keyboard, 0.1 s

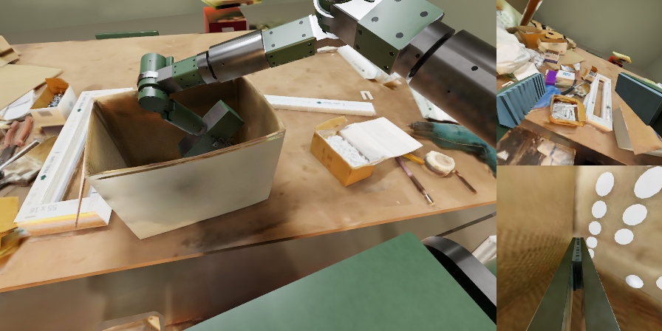R -31 470 475, 49 79 36, -71 60 -36, 0. L -563 102 86, -33 36 87, 84 -31 45, 86. Base. Head -21 49. Camera 493, 1 75 66, 100 -1 0

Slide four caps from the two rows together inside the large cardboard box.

R> d1 f2
